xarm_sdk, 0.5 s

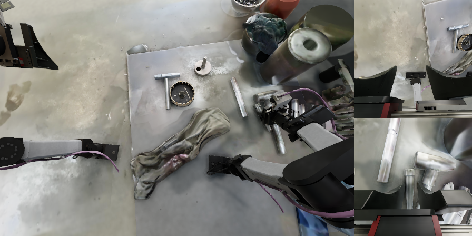R 274 -472 28, 70 30 -65, 49 -86 13, 36. L 273 373 319, 46 -1 -89, 1 -100 2, 87. Camera 72 -93 654, 20 6 -98, 10 -99 -4
right.set_servo_cartesian([274.4, -472.3, 28.2, 169.0, -48.3, 37.9])
right.set_gripper_position(351)
left.set_servo_cartesian([272.9, 373.0, 318.5, 179.0, -27.4, 1.0])
left.set_gripper_position(850)

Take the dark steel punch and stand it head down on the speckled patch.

right.set_servo_cartesian([271.2, -468.4, 23.3, 171.3, -48.3, 36.1])
right.set_gripper_position(355)
left.set_servo_cartesian([273.0, 373.0, 318.7, 179.0, -27.5, 1.0])
